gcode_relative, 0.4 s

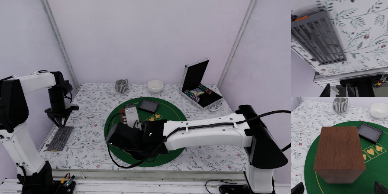R 191 66 185, 83 25 -50, 29 -96 1, 94. L 252 434 105, -35 8 -93, -29 -96 3, 21. Camera -167 -1 655, 76 2 -65, 2 -100 0

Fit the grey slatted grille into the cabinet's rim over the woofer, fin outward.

T1 G91 G1 X0.0 Y0.7 Z-2.5 A-0.5 B-0.1 C0.0 S94.6
T2 G91 G1 X8.2 Y18.7 Z-22.2 A1.0 B2.1 C7.7 S20.7
